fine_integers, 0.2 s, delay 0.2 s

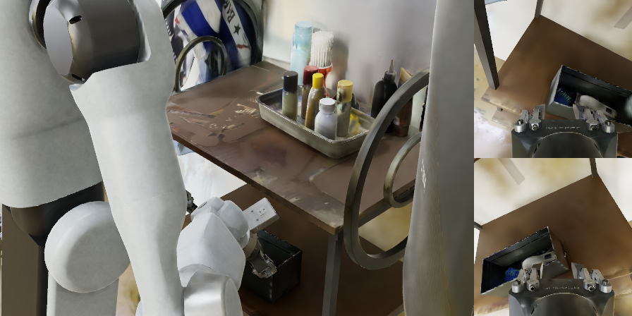R 389 -68 151, 62 26 -74, -11 -91 -41, 49. L 357 166 152, 60 -1 -80, 36 -89 28, 49. Camera -340 -889 1056, 53 67 -52, 78 -62 0
38890,-6844,15087,-26154,3401,-8719,4872,35711,16599,15168,27609,6690,9221,4872

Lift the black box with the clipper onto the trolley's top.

39485,-6234,14302,-26083,2979,-8988,4760,36101,16886,14317,27170,6586,9501,4838
